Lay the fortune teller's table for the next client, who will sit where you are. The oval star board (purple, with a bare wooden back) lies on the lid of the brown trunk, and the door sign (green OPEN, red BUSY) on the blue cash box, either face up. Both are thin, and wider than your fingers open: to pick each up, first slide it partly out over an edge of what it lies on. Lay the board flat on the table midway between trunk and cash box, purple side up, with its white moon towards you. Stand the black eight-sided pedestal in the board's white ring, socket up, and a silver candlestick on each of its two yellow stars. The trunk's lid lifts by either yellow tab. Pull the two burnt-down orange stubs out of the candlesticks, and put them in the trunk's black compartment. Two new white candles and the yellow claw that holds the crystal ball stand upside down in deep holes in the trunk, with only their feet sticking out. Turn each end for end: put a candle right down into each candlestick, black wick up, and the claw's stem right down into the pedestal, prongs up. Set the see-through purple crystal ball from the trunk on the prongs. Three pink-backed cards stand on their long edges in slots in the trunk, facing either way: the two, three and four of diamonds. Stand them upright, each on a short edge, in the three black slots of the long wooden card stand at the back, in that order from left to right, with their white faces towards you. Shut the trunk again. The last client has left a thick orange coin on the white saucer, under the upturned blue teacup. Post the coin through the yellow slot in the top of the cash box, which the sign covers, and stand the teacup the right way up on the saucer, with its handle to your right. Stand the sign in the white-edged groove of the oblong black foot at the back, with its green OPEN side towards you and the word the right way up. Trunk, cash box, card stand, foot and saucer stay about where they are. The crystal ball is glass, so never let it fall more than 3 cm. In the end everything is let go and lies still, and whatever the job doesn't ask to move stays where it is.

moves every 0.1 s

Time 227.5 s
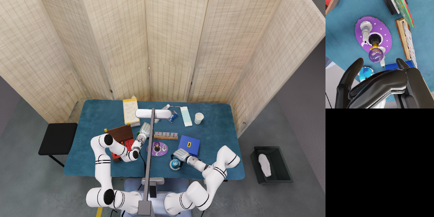C556 R526831351455578457437506577071e587727324 L473801395530595495543491590050e422711341

L479485511498485495493
L473481517498482494494
L473482516497482494500
L474483516496482494495
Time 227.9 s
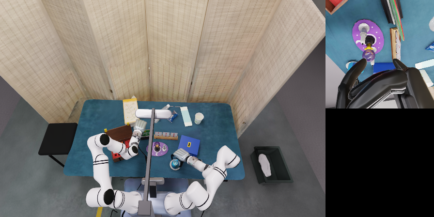C556 R526831351455578457437506577071e587727324 L462796400538592499519493598041e420707339

L474484516496482495500
L477485516496483495500
L477486515495483495500
L477487515494483496500
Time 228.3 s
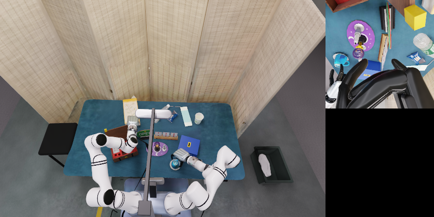C556 R526831351455578457437506577071e587727324 L450791406543590503493500600038e418702337

L478487515494483496500
L480488515494483496500
L480490515493483497500
L490493510496490498500
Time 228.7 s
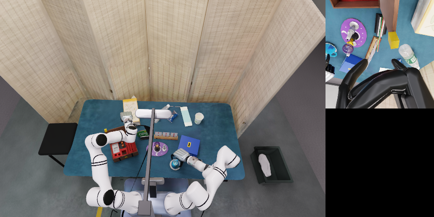C556 R526831351454578457437506577071e587727324 L441787411545589505470509595038e420699337

L493495508497491498500
L491497506495491499500
L489495508496490499500
L494497505497493499500
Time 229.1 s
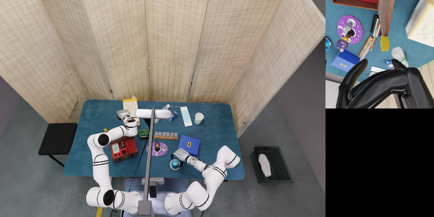C556 R526831351454578457437506577071e587727324 L436786414545589506459515590038e422701338

L496500504497495499500
L496502504497495500500
L496503503498495500500
L497503502498495500500
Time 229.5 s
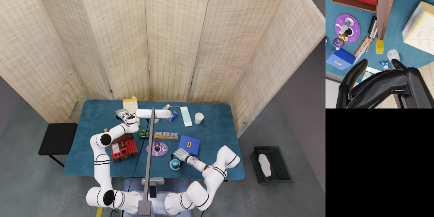C556 R526831351454578457437506577071e587727324 L433786415545589506453518586038e424704339

L499501501498497500500
L501503501
L502506500
L501505499
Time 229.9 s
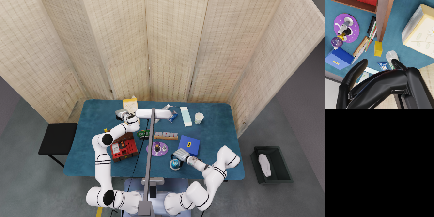C556 R526831351454578457437506577071e587727324 L433788416545589506451519585038e425705340

L500502499
hold
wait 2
L501504500500499500506
L501508499500499500506
